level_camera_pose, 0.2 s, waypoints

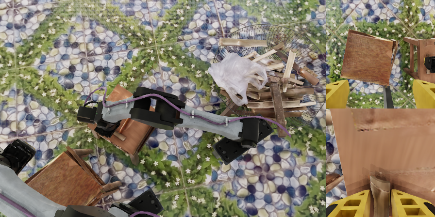R -226 1086 228, -12 99 -3, 54 9 83, 18. L -407 732 61, -23 96 18, 59 -1 81, 64. Camera 1348, 0 96 28, 100 0 0
R443772307488599497554509583018 L398683265477596518559499581064

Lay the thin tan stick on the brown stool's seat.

R443772309489599500554506584013
